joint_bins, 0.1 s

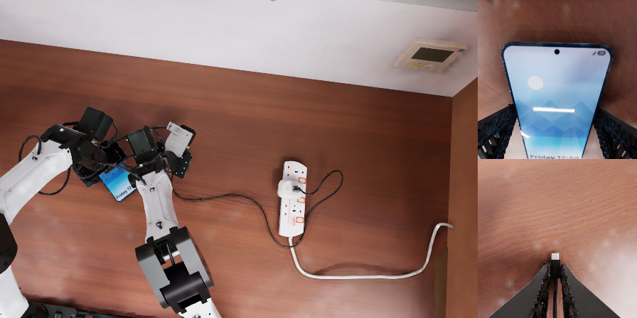R joints 32 134 97 -32 27 46, 479 -38 15, 52 -21 -83, -33 -94 3, 9. L joints -13 126 93 -57 0 -60, 402 160 13, -1 -1 -100, 74 -67 0, 75. Camera 235 -231 963, 25 4 -97, 14 -99 0

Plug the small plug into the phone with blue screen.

131 112 104 144 118 108 0 128 128 128 128 128 128 98
